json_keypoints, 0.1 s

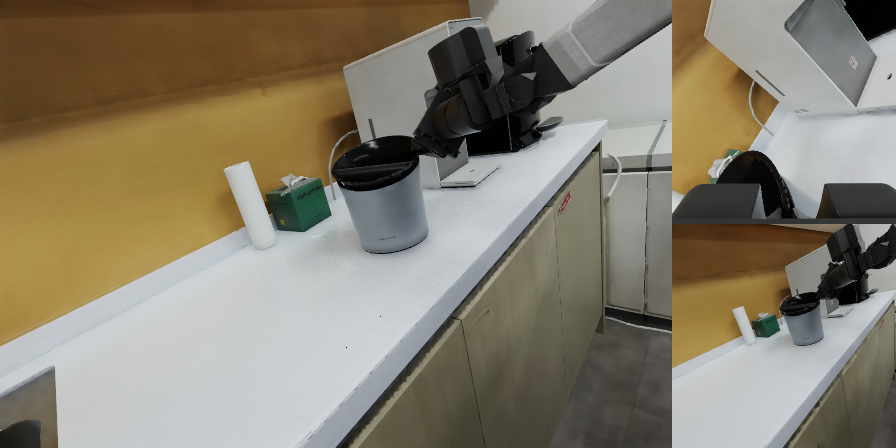R 575 -59 169, 80 -58 -16, -50 -50 -71, 9. Camera 204 451 279, 76 -57 -32, -65 -71 -28
{"arm": {"points": [479.1, 11.1, 187.9, 581.8, -52.0, 179.1, 567.4, -66.1, 159.0]}}

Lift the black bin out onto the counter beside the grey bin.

{"arm": {"points": [475.3, 14.6, 206.2, 576.2, -50.5, 197.1, 566.5, -60.5, 182.7]}}
